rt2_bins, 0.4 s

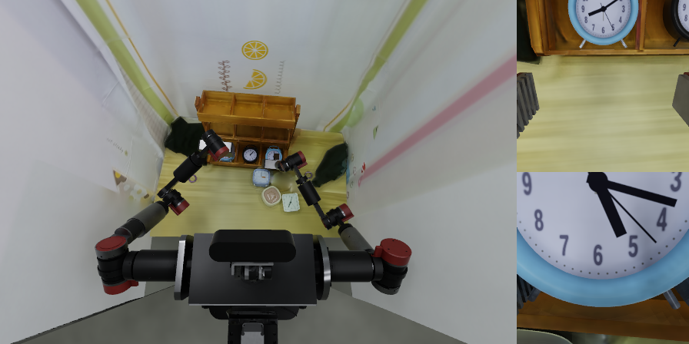R 487 -97 32, 38 8 -92, -4 -99 -11, 70. L 474 160 184, 16 -2 -99, -9 -100 0, 70. Camera 28 -3 1267, 32 -1 -95, 0 -100 1

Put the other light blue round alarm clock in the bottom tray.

0 127 128 128 129 147 128 52 128 128 128 128 128 128 0
